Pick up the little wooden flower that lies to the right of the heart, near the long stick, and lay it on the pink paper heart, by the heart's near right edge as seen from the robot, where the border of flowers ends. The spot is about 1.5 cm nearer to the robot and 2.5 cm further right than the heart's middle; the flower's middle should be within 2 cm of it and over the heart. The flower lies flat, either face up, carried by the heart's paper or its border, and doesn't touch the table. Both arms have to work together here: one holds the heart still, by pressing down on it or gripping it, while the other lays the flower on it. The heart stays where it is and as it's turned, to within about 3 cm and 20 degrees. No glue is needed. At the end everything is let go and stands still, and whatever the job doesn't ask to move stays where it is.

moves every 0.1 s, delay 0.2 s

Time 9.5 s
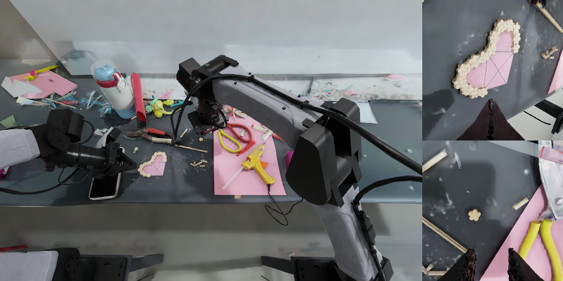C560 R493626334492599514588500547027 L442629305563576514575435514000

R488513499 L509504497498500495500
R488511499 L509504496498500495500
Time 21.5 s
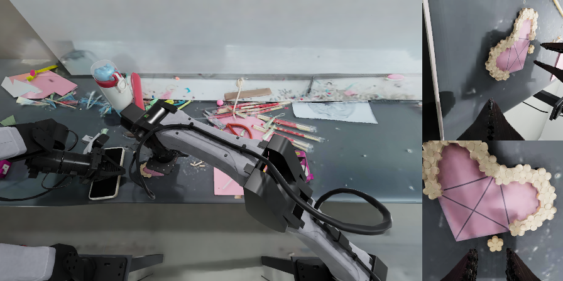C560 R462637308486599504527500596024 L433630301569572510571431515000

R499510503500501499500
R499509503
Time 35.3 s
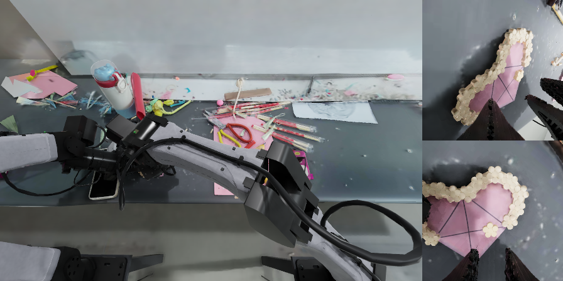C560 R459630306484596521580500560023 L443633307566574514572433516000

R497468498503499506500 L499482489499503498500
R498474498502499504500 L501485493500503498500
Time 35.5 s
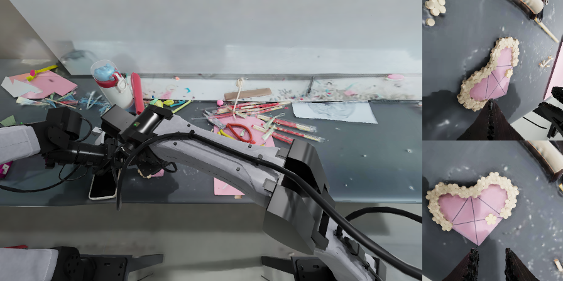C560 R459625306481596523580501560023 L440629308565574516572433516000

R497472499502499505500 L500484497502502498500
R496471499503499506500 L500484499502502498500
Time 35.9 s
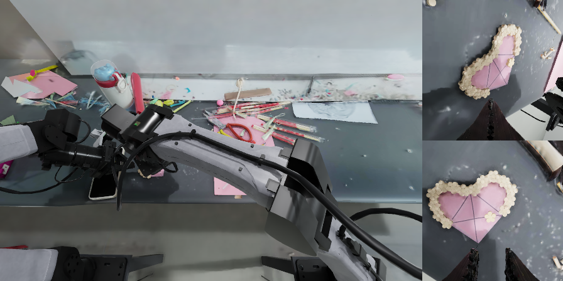C560 R460624306481596523580501560023 L440628305566575512573433517000

R497484499501499503500 L502493501
R498495500 L502496501
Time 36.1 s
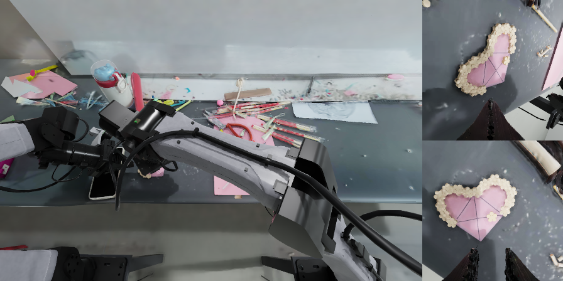C560 R459620306479595524580503560023 L440626306566574513573433515000

L501498501
L500499502
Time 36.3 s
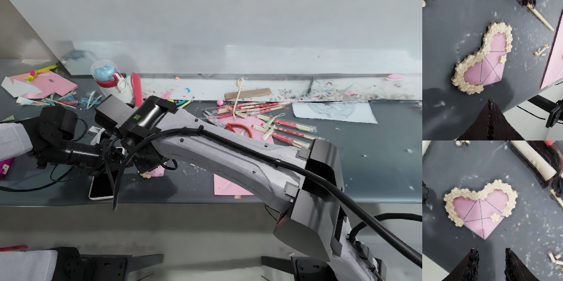C560 R459617306477594525580504560023 L440625305566574513573433514000

hold
hold
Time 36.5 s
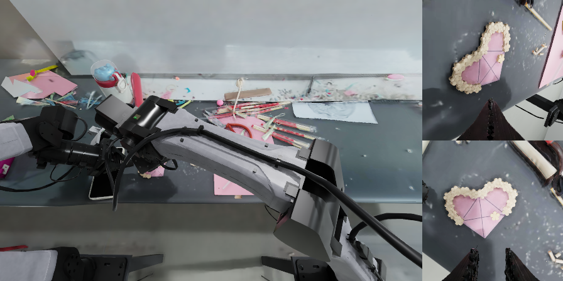C560 R459617306477594524580504560023 L440625305567573513572432514000

R500502501
R500503501
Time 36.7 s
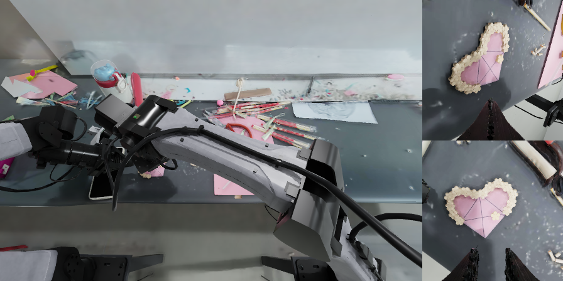C560 R459617306477594524580504560023 L440625305567573513572432514000

R500503500
R500503500
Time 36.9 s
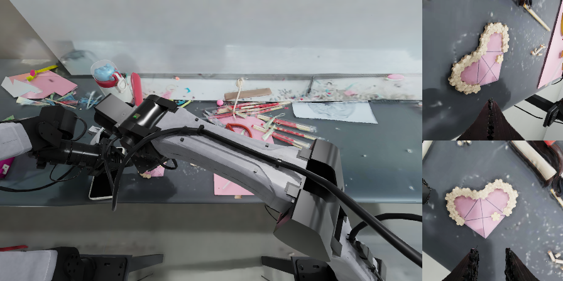C560 R459617306476594524580504561023 L440625306567573513572432514000

R500503500
R500503500
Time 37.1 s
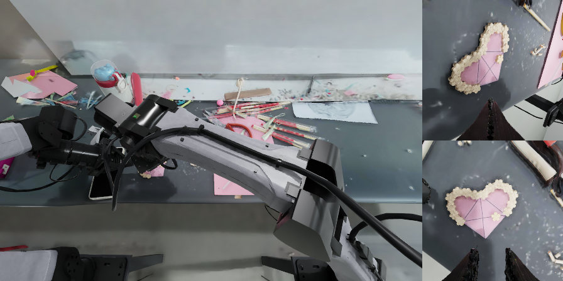C560 R459617306476594525579504561023 L440625306567573513572432514000

R500503500
R500504500
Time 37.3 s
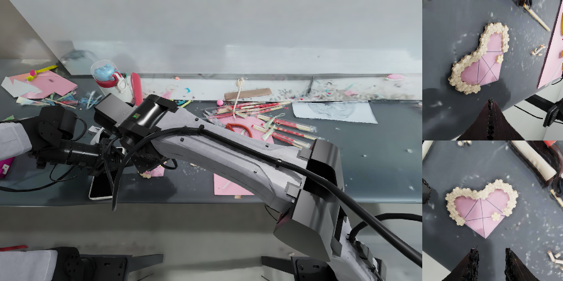C560 R459617306476594525579504561023 L440625306567573513572432514000

R501504500
R501504500
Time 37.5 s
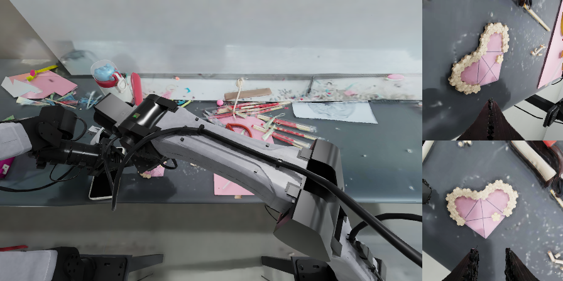C560 R459616306476594525579504561023 L440625306567573513572432514000

R501504500
R501504500
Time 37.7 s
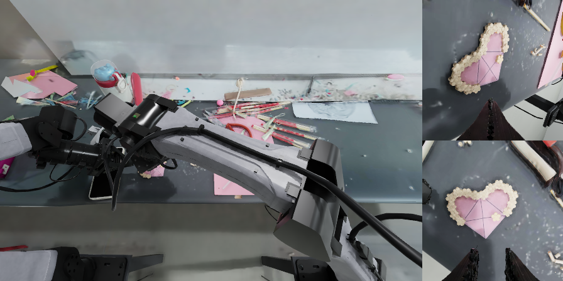C560 R459616306476594525579504561023 L440625306567573513572432514000

R501504500
R501504500
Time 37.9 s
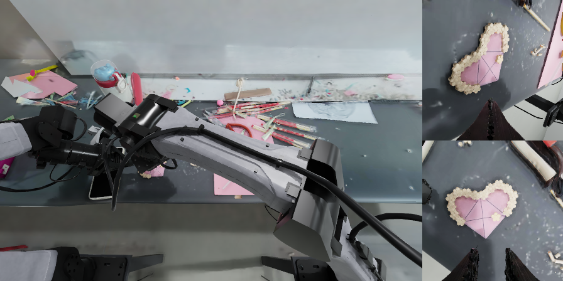C560 R459616306476594525579504561023 L440625306567573513572432514000

R500504500
R501504500
R500504500
R500504500
R501503500
R501503500
R501503500
done
